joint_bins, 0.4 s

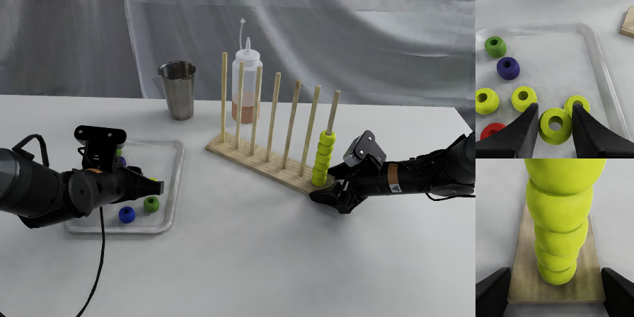R joints -15 131 -63 -89 -48 36, 432 -176 12, 39 72 -58, 87 -49 -2, 71. L joints -26 100 -33 -38 -24 21, 376 192 60, 78 -5 -62, -7 -100 -1, 27. Camera -62 -20 513, 74 3 -67, 5 -100 2

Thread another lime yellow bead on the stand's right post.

128 128 128 128 128 128 160 126 124 115 186 149 95 30
